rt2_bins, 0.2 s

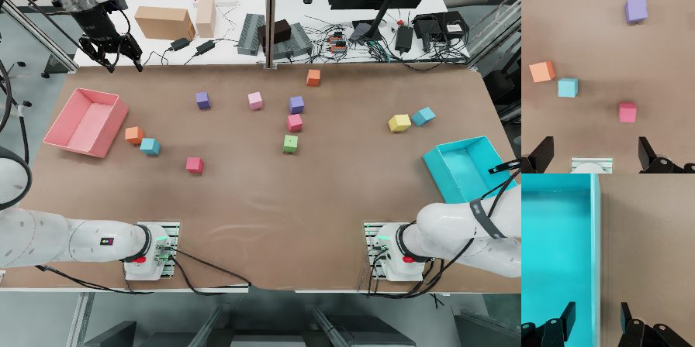R 292 -1008 71, -2 9 -100, 19 -98 -9, 53. L 511 463 440, -17 -1 -98, 1 -100 1, 88. Camera -9 32 938, 32 2 -95, 0 -100 -2

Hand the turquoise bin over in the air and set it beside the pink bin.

0 128 128 128 128 129 128 222 128 128 128 128 128 128 0
